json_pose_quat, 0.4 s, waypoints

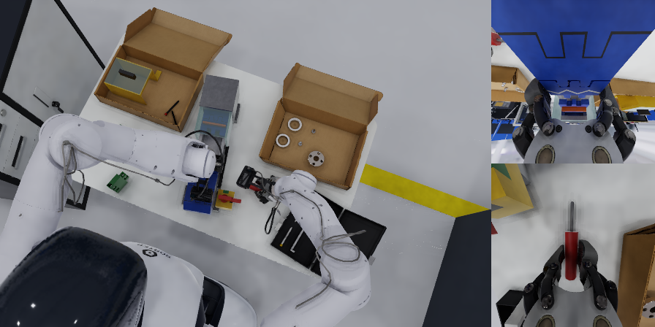R 430 -146 18, 4 47 -88, 100 -9 0, 24. L 442 42 93, 26 5 -96, -19 98 0, 96. Camera 174 -186 1321, 24 9 -97, 36 -93 1
{"right": {"position": [0.430, -0.146, 0.018], "rotation": [0.166, -0.715, -0.656, -0.179], "gripper": 0.024}, "left": {"position": [0.442, 0.042, 0.093], "rotation": [0.132, -0.093, 0.987, 0.013], "gripper": 0.096}}

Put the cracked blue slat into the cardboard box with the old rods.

{"right": {"rotation": [0.167, -0.714, -0.656, -0.179], "gripper": 0.036}, "left": {"position": [0.443, 0.043, 0.096], "gripper": 0.074}}
